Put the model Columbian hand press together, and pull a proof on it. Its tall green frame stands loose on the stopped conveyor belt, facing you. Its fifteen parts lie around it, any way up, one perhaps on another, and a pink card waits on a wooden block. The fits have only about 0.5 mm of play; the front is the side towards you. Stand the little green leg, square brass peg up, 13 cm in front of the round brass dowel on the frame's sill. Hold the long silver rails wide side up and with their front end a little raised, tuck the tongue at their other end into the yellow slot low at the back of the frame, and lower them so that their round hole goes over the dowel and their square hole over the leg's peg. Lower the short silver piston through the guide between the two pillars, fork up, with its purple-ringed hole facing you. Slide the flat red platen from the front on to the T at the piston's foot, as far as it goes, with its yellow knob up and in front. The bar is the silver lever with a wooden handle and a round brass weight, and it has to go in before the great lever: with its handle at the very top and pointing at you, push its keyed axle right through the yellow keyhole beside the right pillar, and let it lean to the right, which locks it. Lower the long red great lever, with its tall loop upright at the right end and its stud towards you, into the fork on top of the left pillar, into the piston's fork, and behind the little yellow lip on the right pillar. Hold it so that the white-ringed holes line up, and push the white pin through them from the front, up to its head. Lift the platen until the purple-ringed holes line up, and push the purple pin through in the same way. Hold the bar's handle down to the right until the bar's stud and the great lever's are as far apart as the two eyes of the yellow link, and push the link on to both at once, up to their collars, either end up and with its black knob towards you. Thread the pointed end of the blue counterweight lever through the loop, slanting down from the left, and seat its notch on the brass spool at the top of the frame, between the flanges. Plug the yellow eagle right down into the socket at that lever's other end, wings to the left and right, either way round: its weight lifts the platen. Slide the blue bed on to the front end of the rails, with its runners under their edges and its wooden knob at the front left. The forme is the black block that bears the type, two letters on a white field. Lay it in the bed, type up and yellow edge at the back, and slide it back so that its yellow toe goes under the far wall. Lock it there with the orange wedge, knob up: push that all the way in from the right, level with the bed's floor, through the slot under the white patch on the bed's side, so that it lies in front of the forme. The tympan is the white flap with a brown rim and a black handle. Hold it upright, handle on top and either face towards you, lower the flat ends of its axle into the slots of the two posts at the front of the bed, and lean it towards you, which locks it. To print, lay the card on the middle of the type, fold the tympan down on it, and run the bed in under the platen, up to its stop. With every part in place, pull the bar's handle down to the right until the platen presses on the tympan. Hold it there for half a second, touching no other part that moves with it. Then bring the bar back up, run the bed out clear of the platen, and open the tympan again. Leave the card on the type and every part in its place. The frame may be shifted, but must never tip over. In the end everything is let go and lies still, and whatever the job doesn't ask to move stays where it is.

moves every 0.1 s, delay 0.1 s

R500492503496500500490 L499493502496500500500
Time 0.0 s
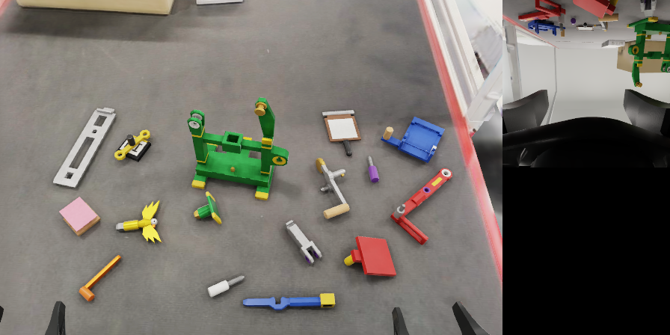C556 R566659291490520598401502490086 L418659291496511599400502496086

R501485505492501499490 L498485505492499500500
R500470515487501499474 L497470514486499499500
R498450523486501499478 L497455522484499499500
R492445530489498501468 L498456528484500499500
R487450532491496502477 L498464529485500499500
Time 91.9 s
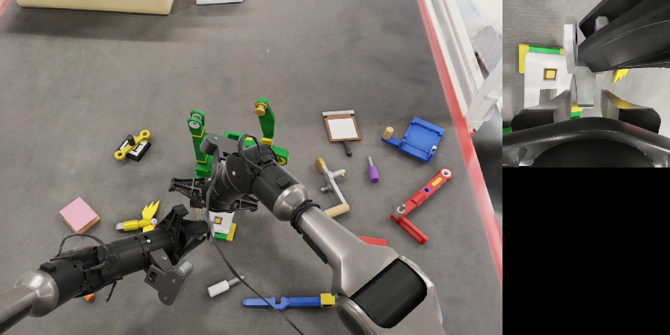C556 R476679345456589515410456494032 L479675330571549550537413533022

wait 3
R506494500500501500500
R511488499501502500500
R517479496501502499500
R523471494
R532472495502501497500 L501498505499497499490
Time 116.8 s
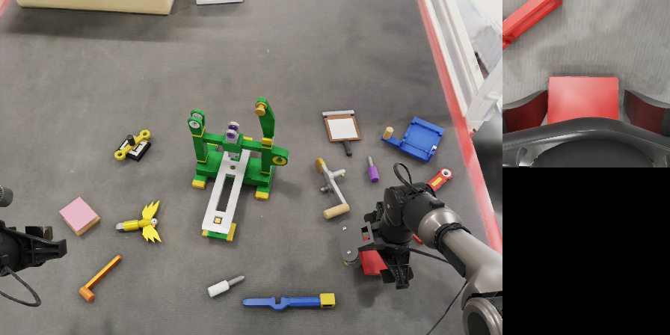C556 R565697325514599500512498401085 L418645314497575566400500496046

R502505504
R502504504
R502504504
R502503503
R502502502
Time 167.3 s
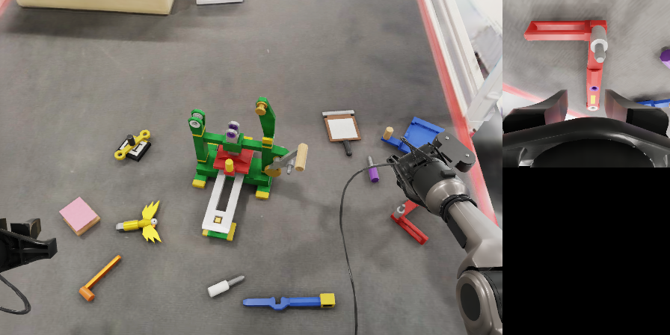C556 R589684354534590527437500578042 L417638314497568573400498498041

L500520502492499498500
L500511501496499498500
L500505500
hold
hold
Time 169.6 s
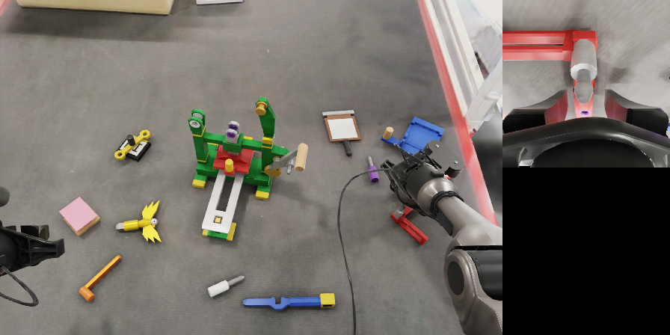C556 R590697359532591528436499577042 L418644314498574567400501496041

R503502500
R503502501
R503502501
R502501500
hold
hold
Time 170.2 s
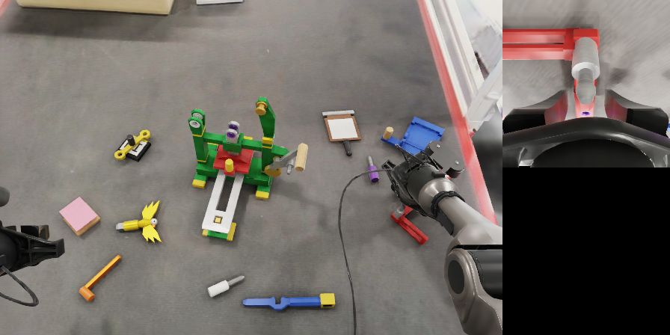C556 R591697360532591528436498577042 L418644314498574567400501496041

hold
R500501499500500500460
R500501499500500500460
R500500500500500500475
R500500500500500500480
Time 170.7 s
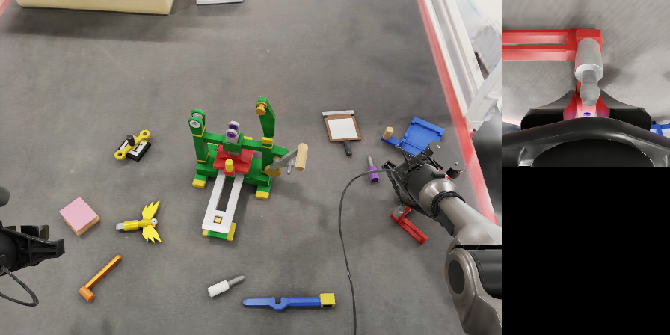C556 R591697359532591528436498577022 L418644314498574567400501496041

R500500500500500500480
R500500500500500500480
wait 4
R501486502501500500490
R502472505503500499490
R502461503503498500490
R501451502504496500490
R499452495504488501490
R496457489505481502490
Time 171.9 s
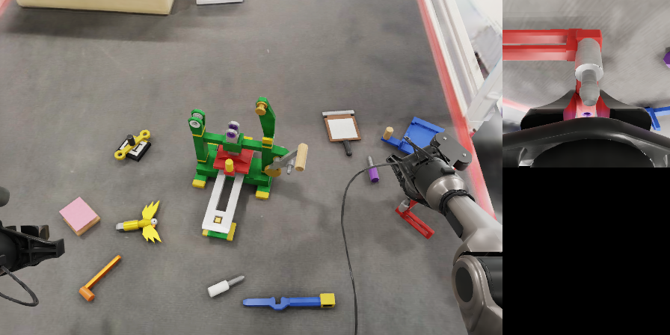C556 R591689359531590530434497575022 L418644314498574567400501496041

R496460484506477501490
R495461484507475500490
R495460485510475498490
R494459486512476496490
R490463492513477495490
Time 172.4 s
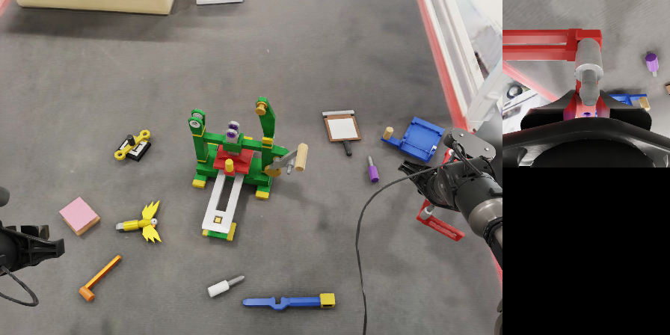C556 R591674350519589542414494551022 L418644314498574567400501496041

R485466498514477494490
R480474507513480496490
R477480513512484497490
R476484516511486498490
R474485517511487498490
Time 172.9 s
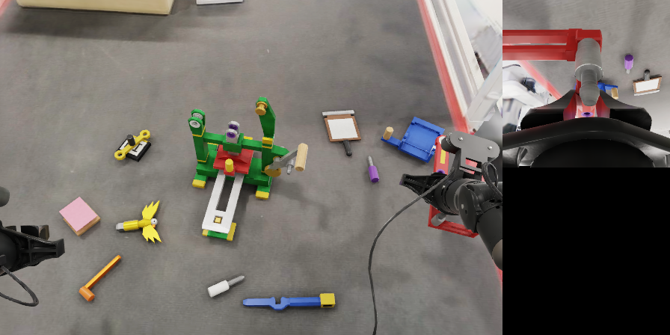C556 R587666347513583555404497526022 L418644314498574567400501496041

R466482521513484497490
R460478524515481496490
R457476524516479495490
R456474523517479495490
R456473522518480494490
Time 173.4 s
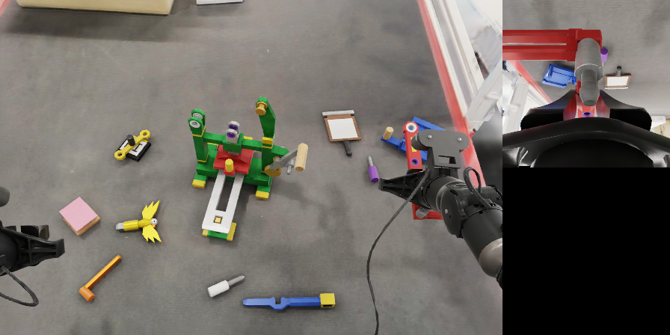C556 R574662352503576565400505499022 L418644314498574567400501496041

R456471521519481494490
R457469519520482494490
R457468518521482494490
R458466516522483494490
R459465515522484493490
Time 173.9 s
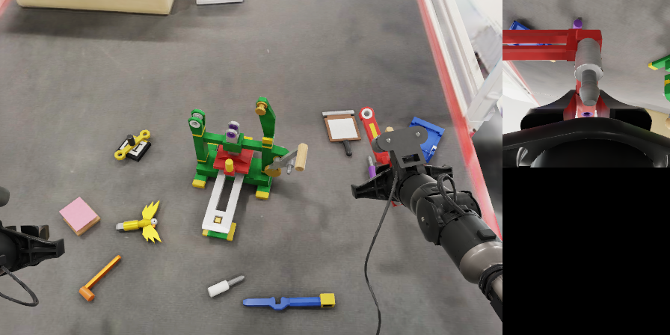C556 R559658356493565575406521474022 L418644314498574567400501496041

R460463513523485493490
R460462511523485492490
R461461509524486492490
R462460507525487492490
R464459505525489492490
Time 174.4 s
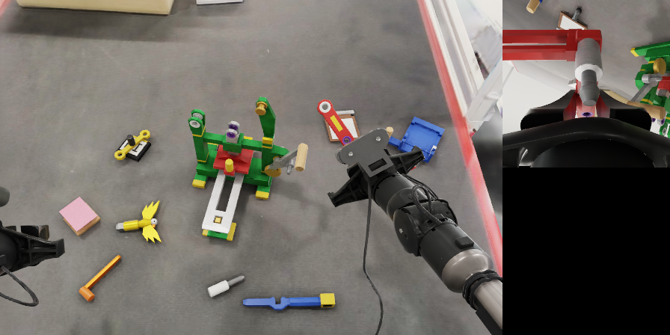C556 R546652357485554583418540459022 L418644314498574567400501496041

R467458504526491492490
R470457502526493492490
R472456501526494491490
R474456499526495491490
R477457498526496491490
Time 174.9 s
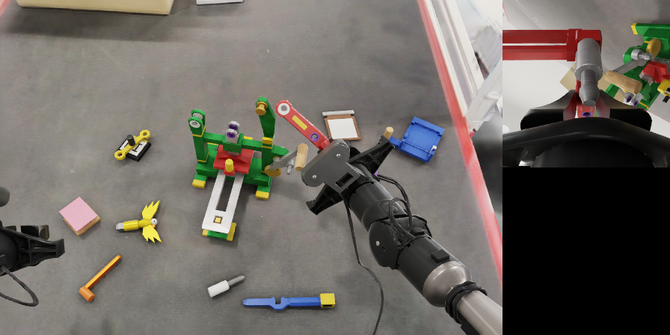C556 R532645355477538590437564457022 L418644314498574567400501496041

R479457496527497491490
R481458495527499490490
R478460502527501490490
R475463510527502490490
R470472518526503490490
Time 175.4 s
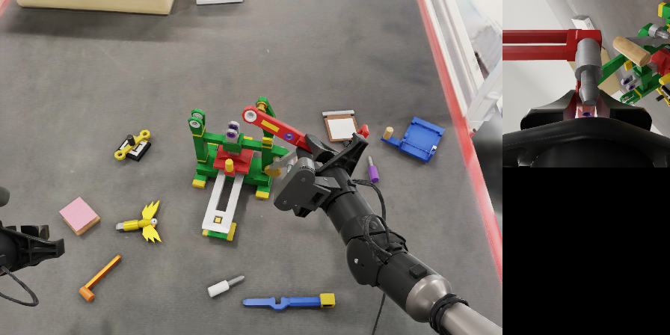C556 R522638353473520594457585470022 L418644314498574567400501496041

R466480523524504490490
R475481519520504495490
R476486517518504496490
R477488516517504496490
R475489515517505495490
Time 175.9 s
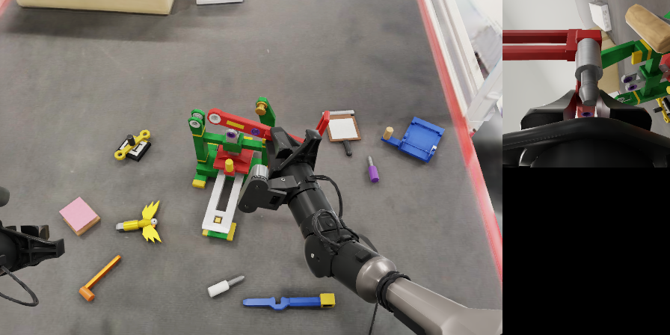C556 R508641359473509596476596484022 L418644314498574567400501496041

R484485511515505498490
R488483508514505500490
R492482507514505501490
R493481507514505502490
R494480506513504502490
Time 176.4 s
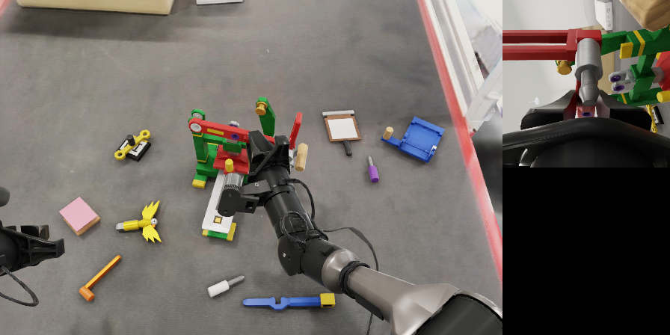C556 R500648362473505596487599491022 L418644314498574567400501496041

R495478505512504503490
R496476504512504503490
R497474504512504503490
R497474504512504504490
R497474504512504504490
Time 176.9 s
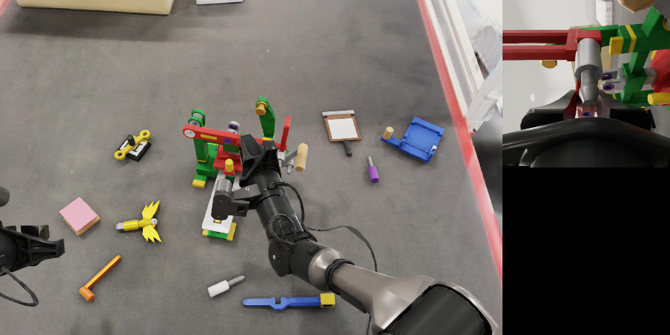C556 R497653364473504596493600494022 L418644314498574567400501496041

R499473503512504505490
R501471502511504505490
R502469502511504506490
R503468502511504506490
R503468502511504507490
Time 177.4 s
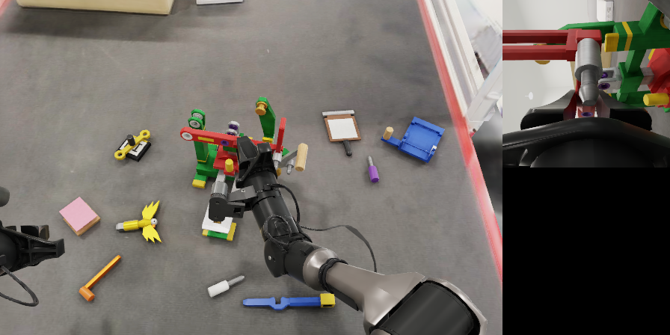C556 R496654364473504596495600495022 L418644314498574567400501496041

R503468502511504507490
R503472501509503506490
R503480500507502504490
R503488500504501502490
R502493500
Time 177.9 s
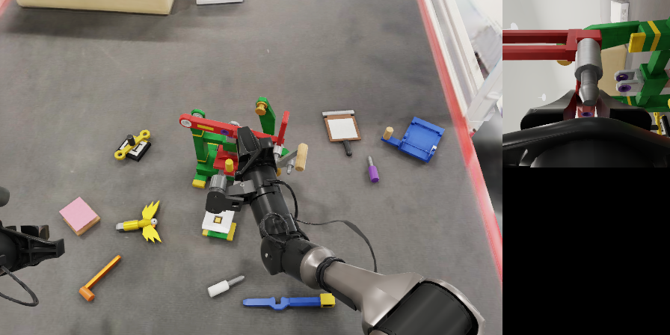C556 R496647365476495597491600503022 L418644314498574567400501496041

R500496500
R500497500
R500498500
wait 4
R502507501497499498490
R504516502493499496490
R505514510494499497490
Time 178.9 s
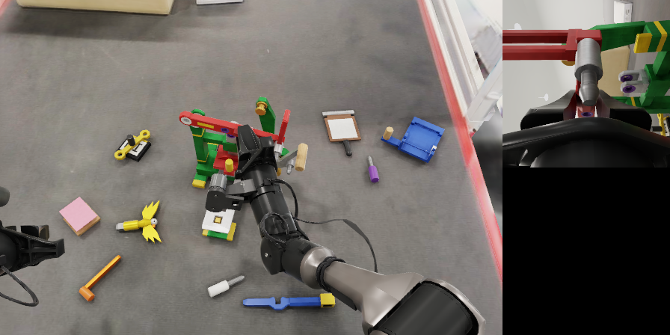C556 R496647365476494597490599504022 L418644314498574567400501496041

R506511516496500498490
R505506519
R503506517
R502509515
R501511513
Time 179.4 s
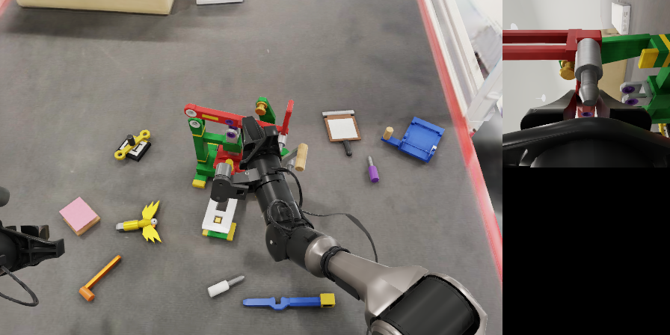C556 R498646370476496597491600502022 L418644314498574567400501496041

R501511512498500499490
R502510512
R502510512
R502509512
R502509509498500500490
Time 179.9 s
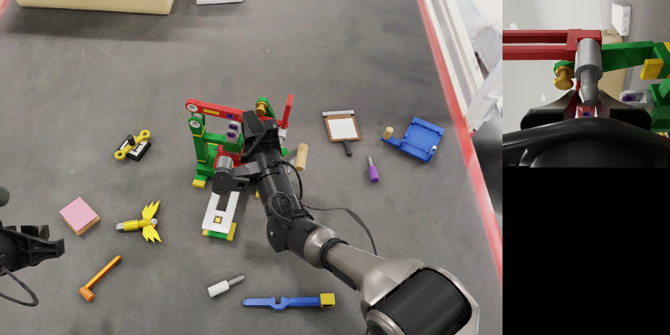C556 R498647374476495597492600503022 L418644314498574567400501496041

R503509506
R503508504
R503507504
R503507504
R503507504
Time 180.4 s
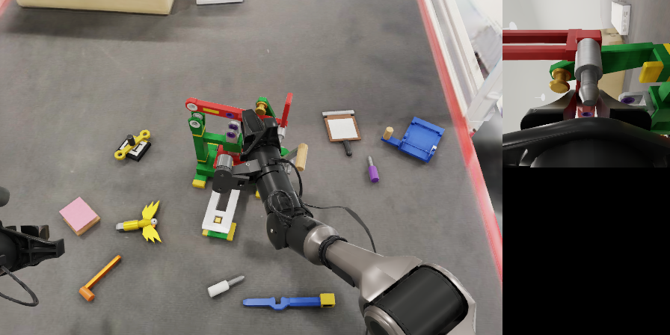C556 R498648375475496597491600502022 L418644314498574567400501496041

R503505503
R502503502
hold
hold
hold
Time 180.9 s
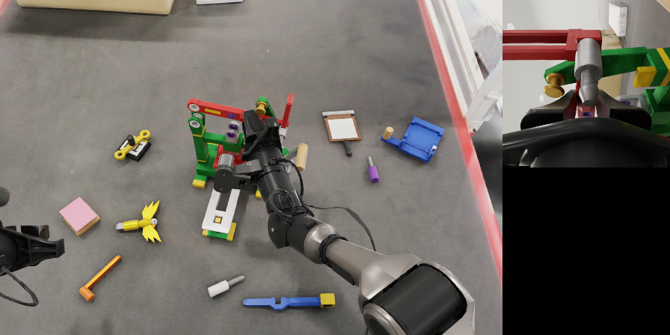C556 R499649376476497597492600501022 L418644314498574567400501496041

R499508499499500499490
R498514499498500499490
R497517498498500498490
R498513498
R497509496
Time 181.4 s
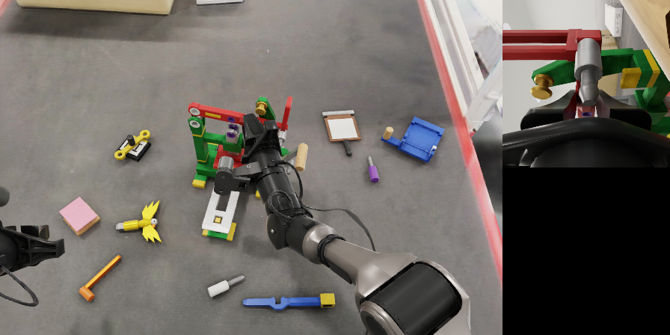C556 R498652376476499597492600499022 L418644314498574567400501496041

R495511494499499499490
R495511495
R497505496500499499490
R499498498501499499490
R499499498
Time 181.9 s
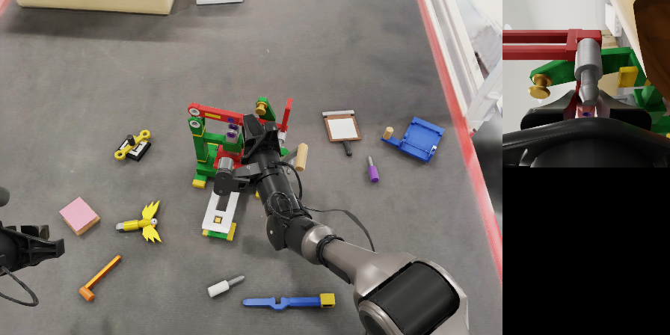C556 R498652376476498597492600500022 L418644314498574567400501496041

R499499498
R499500498
R499500497
R499500497
R499500497
R499500498
R499499498
R499499498
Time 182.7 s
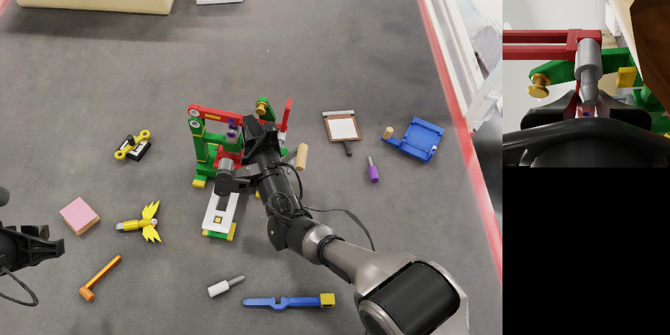C556 R498653376475498597492600500022 L418644314498574567400501496041

R499499498
R499499498
R499499498
R499499499
R499499499
R498499499
R498499499
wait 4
R499502500
R499503499
R498506499
R498508499
R498510499
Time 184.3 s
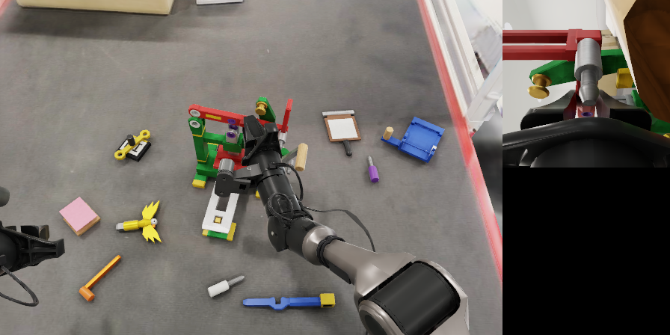C556 R499653376476498597492600500022 L418644314498574567400501496041

R497512499
R496514499
R495516499
R497518501
R498519501
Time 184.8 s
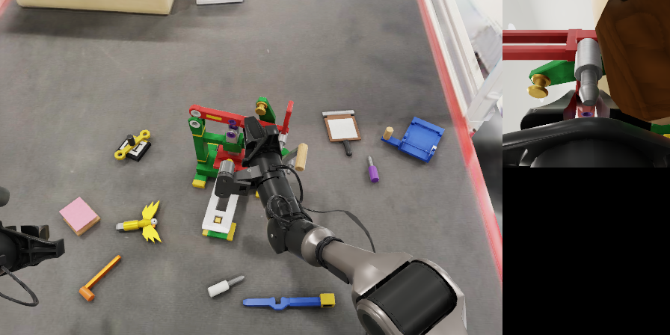C556 R499653376476496597492600502022 L418644314498574567400501496041

R499517501
R499515501
R498514501
R498514501
R498514501
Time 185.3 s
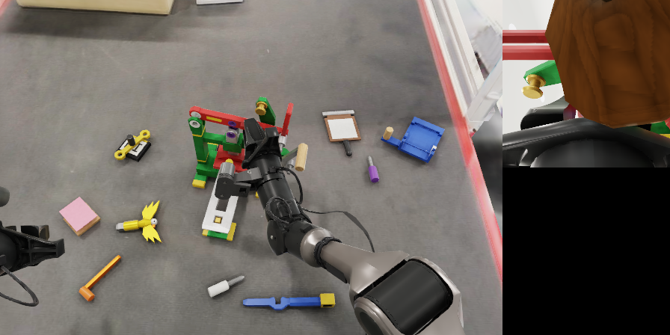C556 R499655376476496597491600502022 L418644314498574567400501496041

R499511501
R500506500
R500505500
R500504500
R500504500
R500504500
R500504500
R500504500
R500503500
R500503500
R500503500
R500503500
R500503500
R500503500
R500503500
R500502500
R500502500
R500502500
R500502500
R500500500
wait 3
R500503500
R500506500498500499490
R500509500
R500511501
R500508500
R500505500
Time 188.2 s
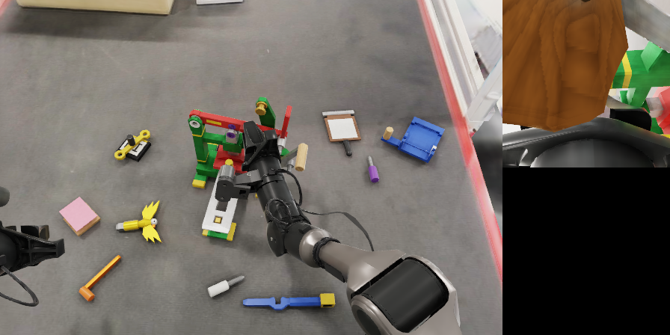C556 R499657376475496597492600502022 L418644314498574567400501496041

R500506500
R499506500
R500506500
R500506500
R500506500
R500506500
R500506500
R500506500
R500499501499500501490
R501493501
R501496501
R501498500499500500490
R501492500
R501492500
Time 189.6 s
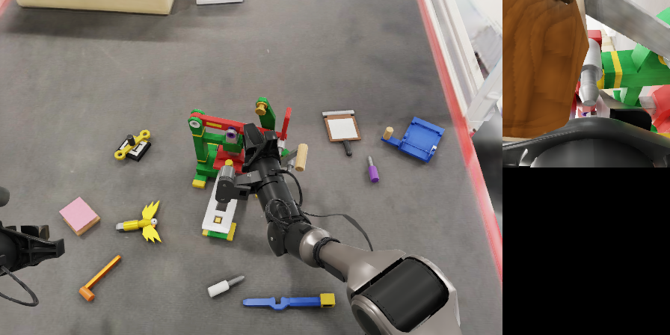C556 R498659376475499597492600499022 L418644314498574567400501496041

R501492500
R501492500
R501492500
R501493500
R501493500
R501493500
R500494500
R500494500
R500495500
R500495500
R500495500
R500496500
R500500499503500499490
R500504498504500499490
R500503499505500498490
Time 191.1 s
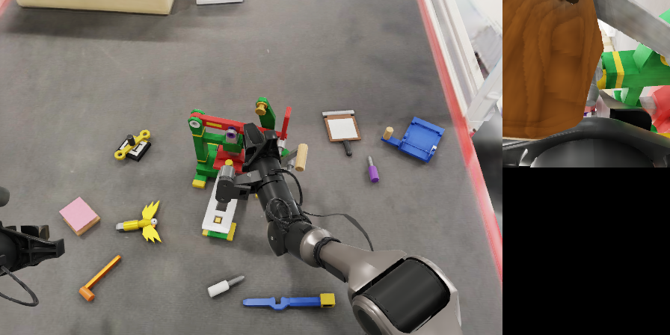C556 R499658376475500597493600499022 L418644314498574567400501496041

R500502499506500497490
R500493500503500497490
R500484502501501498490
R499486502499500501490
R499487502498500504490
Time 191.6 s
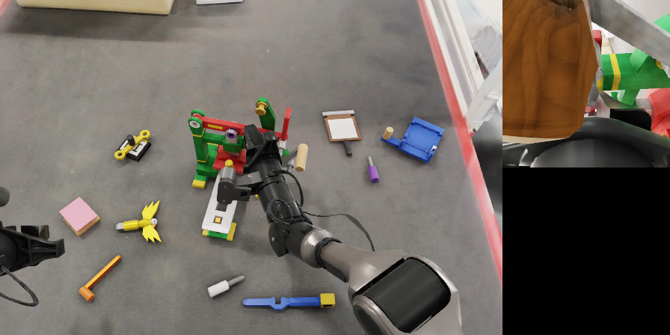C556 R499659376475501597496600498022 L418644314498574567400501496041

R498494500500500506490
R496499499501499506490
R495501498502499506490
R495504498502499507490
R495504498502499507490
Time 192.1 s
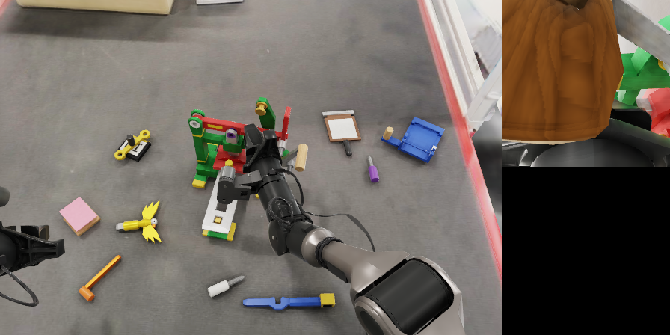C556 R499659376475502597496600497022 L418644314498574567400501496041

R495502497504499504490
R495501497505499503490
R497496499503499502490
R499492501501500501490
R499493501
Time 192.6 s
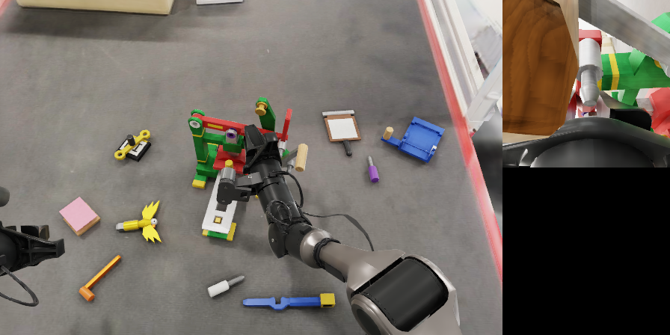C556 R499659376475499597494600499022 L418644314498574567400501496041

R498493500
R498493500
R498493500
R498493500
R498493500
R498494500
R498494500
R498494500
R498495500
R498495500
R499495500
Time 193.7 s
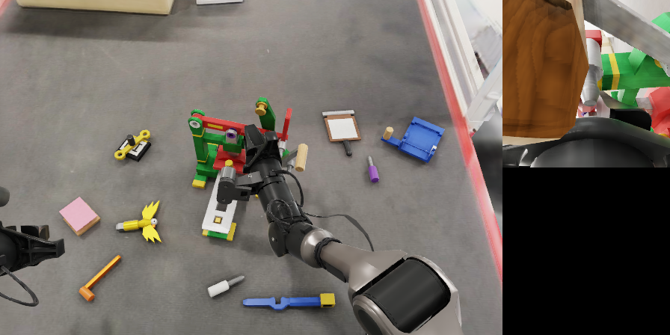C556 R499659376475500597494600498022 L418644314498574567400501496041

R499495500
R500497500
R500498500
hold
hold
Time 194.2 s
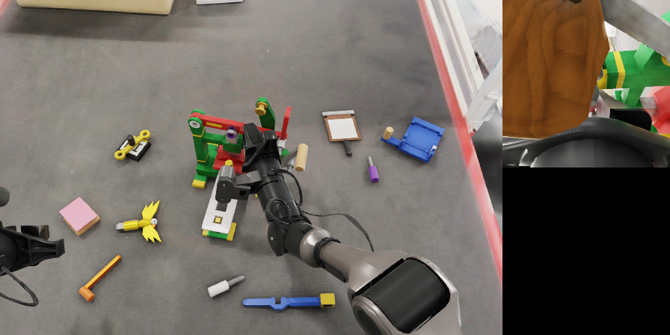C556 R498658376475499597493600499022 L418644314498574567400501496041

hold
R500503500
R499506500
R499509500
R499511500
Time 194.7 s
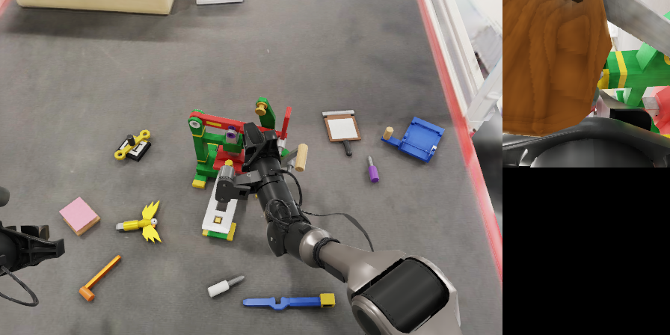C556 R498658376476497597493600501022 L418644314498574567400501496041

R499508500
R500505500
R500505500
R499506500
R500506500
R500506500
R500506500
R500506500
R500506500
R500506500
R500505500
R500505500
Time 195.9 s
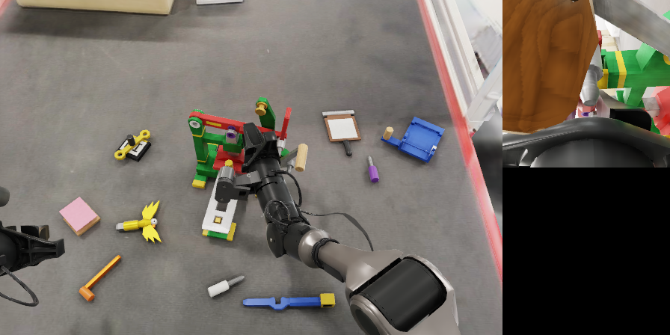C556 R498658376475497597492600501022 L418644314498574567400501496041

R500504500
R500502500
R500502500
R500502500
hold
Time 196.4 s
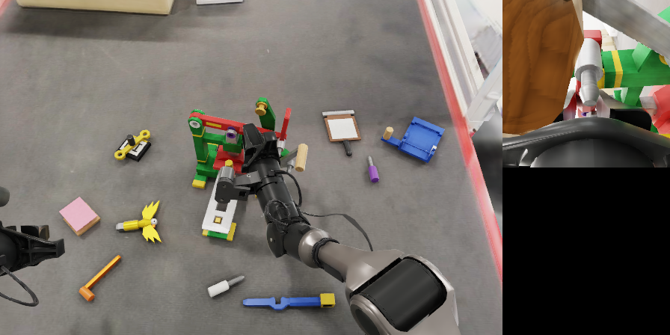C556 R498659376475498597492600500022 L418644314498574567400501496041

hold
L510502505500505501500
L519504510500510502500
L529510513498515502500
L536515515497518502500
L530513512497515502500
L532514510498515502500
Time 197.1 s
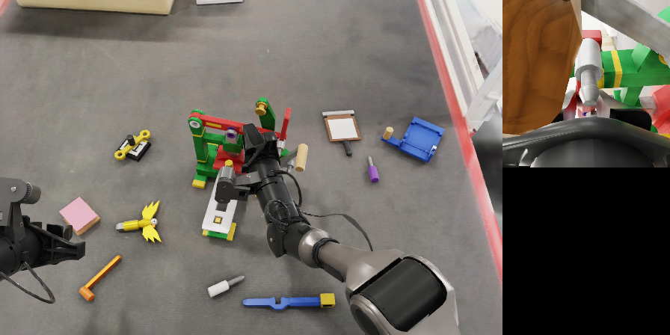C556 R498659376475498597492600500022 L426648317506577564401499511041

L535515509497517502500
L531513507498515501500
L533516505497515501500
L536517504497516501500
L533516502497515501500
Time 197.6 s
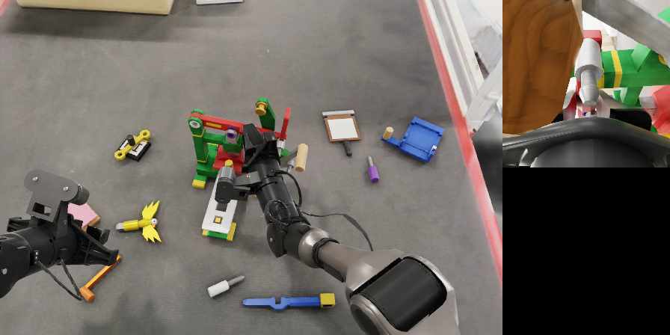C556 R498659376475498597492600500022 L440656320518581556406497534041

L533517500497515501500
L536518498497516501500
L533517497497515501500
L534518495497516501500
L535520492497516501500
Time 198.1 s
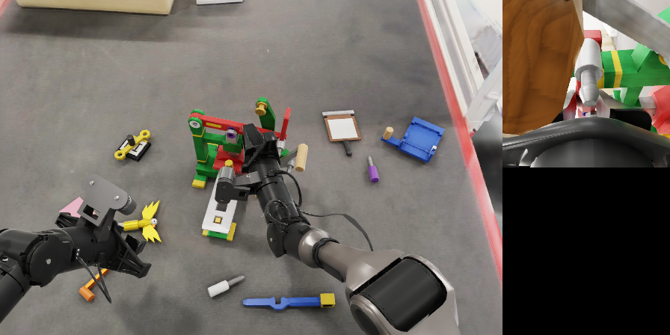C556 R498659376475498597493600500022 L451664319526584547415497552041

L533519492497515501500
L533520490497515501500
L534521488497516501500
L533520488497515501500
L532521486497515501500
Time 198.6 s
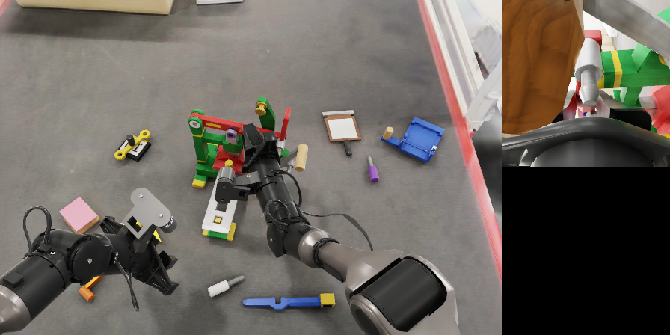C556 R498659376475498597493600500022 L465674316533588536430497571041

L532522486497515501500
L530520486497514501500
L522513488498510501500
L517510488498508501496
L514508489498507500500
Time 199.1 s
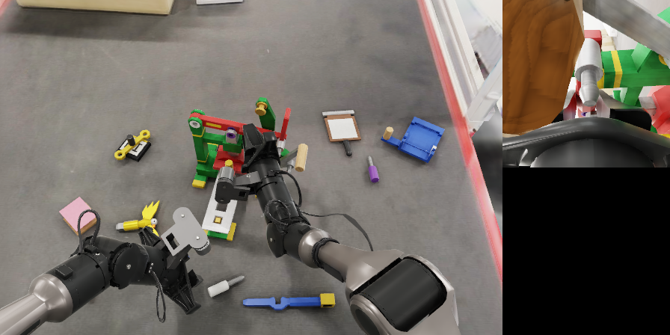C556 R498659376475498597493600500022 L474684312535590527443498582040

L513508489498507500500
L512506489498506500500
L511504490498505499500
L509503490498504499500
L509501491499504499500
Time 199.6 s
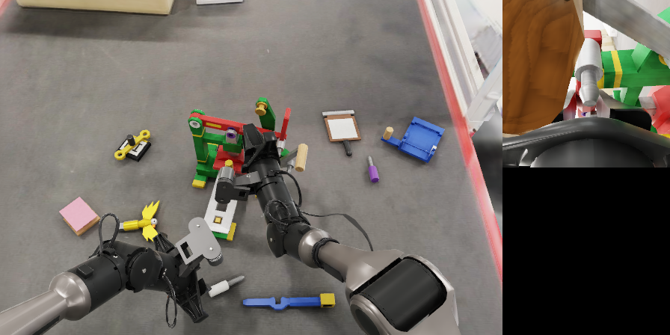C556 R498659376475498597493600500022 L478688310535591522449498586038

L508501491498504499500
L508501490498504500500
L507500491498503499500
L506497492
L504495494
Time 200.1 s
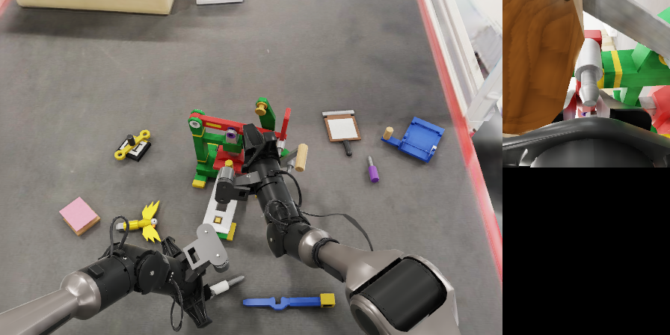C556 R498659376475498597493600500022 L480691309535592520452499588038

L503494494
L503494494
L503494494
L503494494
L502494494
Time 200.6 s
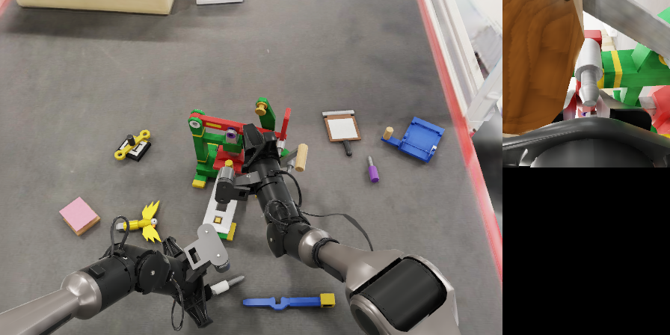C556 R498659376475498597493600500022 L480691309535591520453499588038

L501495495
L500497496
L500499496
L500500497
hold
